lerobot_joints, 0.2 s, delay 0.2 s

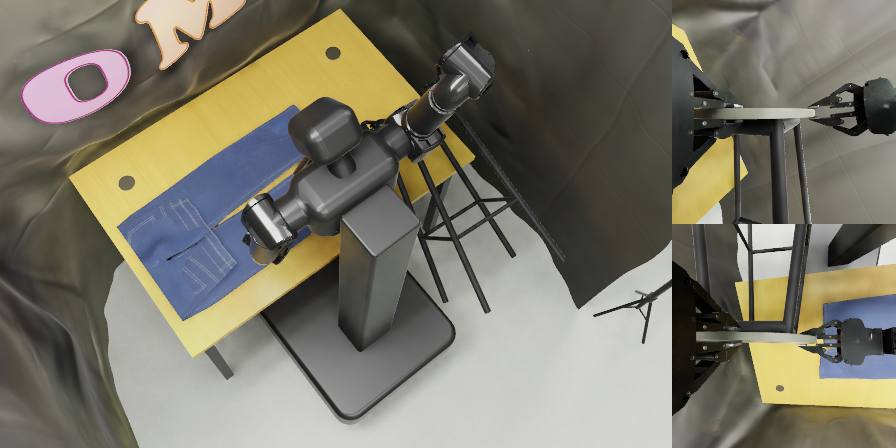R joints 165 -11 -100 -155 -13 -13 -2, 128 -424 397, 37 -4 -93, 93 -6 37, 13. L joints -9 6 -71 -104 -18 12 -25, 184 -316 298, 2 -98 -18, -89 6 -45, 14. Camera -658 515 2400, 29 -22 -93, -60 -80 0
{"right_j1.pos": 165.2, "right_j2.pos": -10.7, "right_j3.pos": -100.0, "right_j4.pos": -155.3, "right_j5.pos": -13.2, "right_j6.pos": -12.6, "right_j7.pos": -1.7, "right_grip.pos": 12, "left_j1.pos": -8.9, "left_j2.pos": 6.1, "left_j3.pos": -70.8, "left_j4.pos": -103.8, "left_j5.pos": -18.5, "left_j6.pos": 11.7, "left_j7.pos": -24.6, "left_grip.pos": 13}

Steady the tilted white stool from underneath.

{"right_j1.pos": 165.4, "right_j2.pos": -10.7, "right_j3.pos": -100.0, "right_j4.pos": -155.2, "right_j5.pos": -13.2, "right_j6.pos": -12.7, "right_j7.pos": -2.0, "right_grip.pos": 26, "left_j1.pos": -8.8, "left_j2.pos": 6.2, "left_j3.pos": -70.8, "left_j4.pos": -103.4, "left_j5.pos": -18.5, "left_j6.pos": 11.8, "left_j7.pos": -24.5, "left_grip.pos": 0}
